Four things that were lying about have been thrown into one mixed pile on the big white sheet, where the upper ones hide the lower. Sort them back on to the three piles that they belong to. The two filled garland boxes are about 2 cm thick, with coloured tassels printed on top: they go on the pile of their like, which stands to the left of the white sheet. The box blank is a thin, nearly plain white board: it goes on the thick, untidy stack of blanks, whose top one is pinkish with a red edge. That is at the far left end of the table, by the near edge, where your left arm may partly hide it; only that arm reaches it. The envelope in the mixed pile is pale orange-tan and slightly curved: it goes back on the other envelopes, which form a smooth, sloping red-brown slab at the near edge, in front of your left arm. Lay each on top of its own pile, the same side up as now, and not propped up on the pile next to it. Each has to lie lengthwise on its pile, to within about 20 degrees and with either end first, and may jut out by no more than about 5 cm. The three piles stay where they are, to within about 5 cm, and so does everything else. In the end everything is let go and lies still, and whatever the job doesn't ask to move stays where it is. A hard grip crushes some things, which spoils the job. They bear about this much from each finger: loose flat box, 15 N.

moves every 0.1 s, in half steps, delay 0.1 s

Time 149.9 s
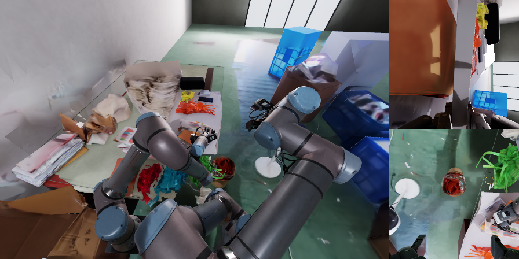C546 R578626373502588548400500506087 L530705444530545584515410542021

L501460511505500497479
L498454506508500496490
L497450501510500495490
L498454499512500495490
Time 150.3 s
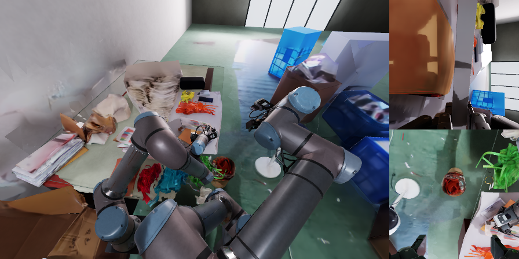C546 R578626373502588548400500506087 L530701445530543585515410540021

L497454495512500495490
L498452493512500495490
L498448493514500496490
L497454495512500495490
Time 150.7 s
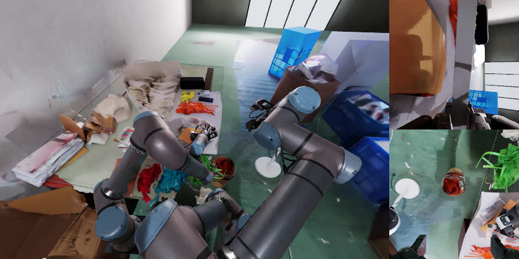C546 R578626373502588548400500506087 L530696445531538587513408536021

L497454495512500495490
L498452493512500495490
L498450493514500494490
L498454493512500495490
